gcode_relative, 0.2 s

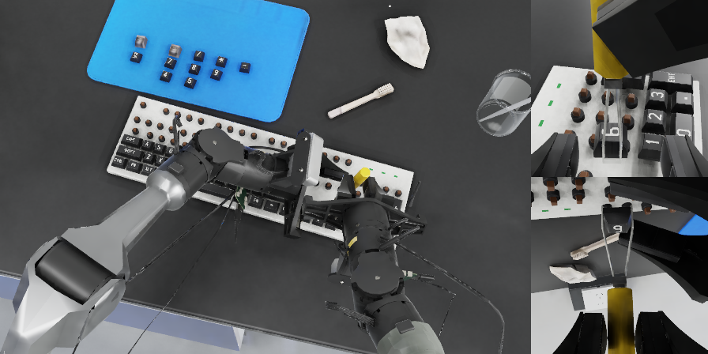R 457 -96 131, 82 16 -55, -10 98 14, 13. L 465 -73 60, 9 -88 -47, -100 -7 -6, 40. Camera 114 -38 990, 36 8 -93, 21 -98 0

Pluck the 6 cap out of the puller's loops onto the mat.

T1 G91 G1 X-0.3 Y0.2 Z-0.5 A0.0 B0.0 C0.0 S0.0
T2 G91 G1 X-0.2 Y-0.5 Z-0.4 A0.0 B0.0 C0.0 S35.1
